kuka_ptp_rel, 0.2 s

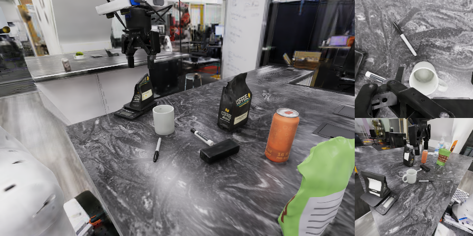R joints 5 -17 10 -111 1 84 10, 395 116 261, -17 -8 -98, -7 100 -7, 89. Camera 27 -371 386, 66 60 -46, 66 -75 -3

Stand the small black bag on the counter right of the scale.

PTP_REL {A1 0.99, A2 3.04, A3 1.33, A4 2.55, A5 -0.06, A6 1.69, A7 -0.14}
